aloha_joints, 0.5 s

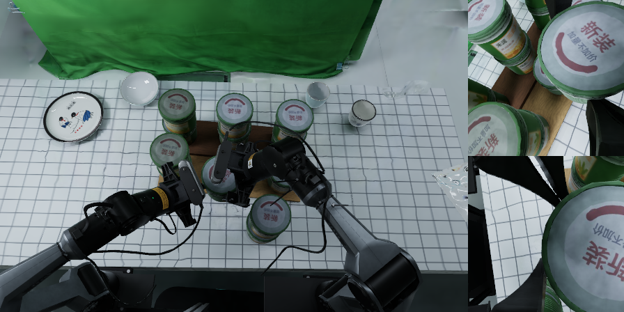R joints 37 91 -80 15 61 -49, 249 -28 206, 6 42 -90, 99 -14 0, 90. L joints -48 68 -53 3 35 19, 222 49 213, 45 -51 -73, -87 -43 -24, 0. Camera 12 -29 938, 38 0 -93, 4 -100 2
[-0.842, 1.180, -0.919, 0.045, 0.617, 0.340, 0.00, 0.645, 1.583, -1.391, 0.255, 1.064, -0.856, 0.91]

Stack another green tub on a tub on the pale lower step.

[-0.696, 1.489, -1.276, -0.442, 0.672, 1.068, 0.00, 0.490, 1.444, -1.359, 0.194, 1.038, -0.578, 0.51]
